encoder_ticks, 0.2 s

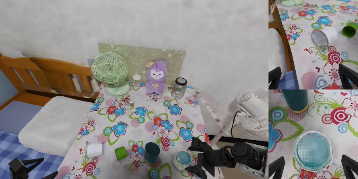R joints -24 -77 59 126 -46 -30 16, 390 -184 76, 27 58 -77, 91 -42 -1, 89. L joints -47 25 35 -127 23 19 45, 337 388 124, 76 -49 -42, -54 -84 0, 89. Torso joints -380. Base. Camera 158 60 683, 75 0 -66, 0 -100 1
1772,1168,2717,3487,1522,1705,2229,89,1512,2332,2444,606,2312,2268,2560,89,-380,0,0,2048

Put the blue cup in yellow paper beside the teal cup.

1769,1103,2699,3522,1485,1719,2245,90,1512,2332,2444,606,2312,2268,2560,90,-380,0,0,2048
